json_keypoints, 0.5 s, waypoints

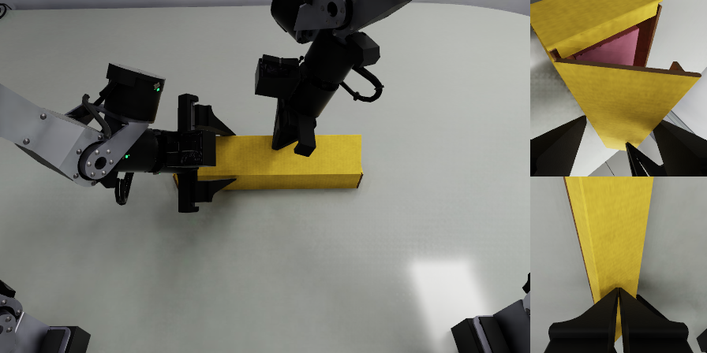R 283 -17 86, 1 37 -93, -100 1 -1, 0. L 278 60 64, 45 -65 -61, 80 -1 60, 68. Camera -88 8 471, 62 -1 -78, -2 -100 0
{"right": {"points": [281.7, -61.9, 197.8, 293.3, -17.3, 86.6, 273.3, -17.0, 86.4]}, "left": {"points": [223.4, 137.5, 137.1, 312.8, 59.3, 90.3, 242.8, 60.0, 37.4]}}

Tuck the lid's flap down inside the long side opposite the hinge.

{"right": {"points": [288.5, -66.5, 195.6, 299.3, -22.2, 84.2, 279.3, -21.8, 84.1]}, "left": {"points": [249.3, 137.4, 137.6, 318.1, 59.7, 66.4, 247.9, 60.4, 38.1]}}
